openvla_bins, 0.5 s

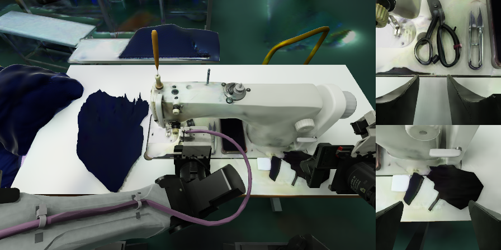R 319 91 436, 3 -37 93, 100 -1 -3, 87. L 7 88 528, -3 -54 84, 100 0 3, 37. Camera 558, -1 -52 -86

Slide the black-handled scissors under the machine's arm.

128 128 128 128 128 128 255 128 135 117 119 127 128 104
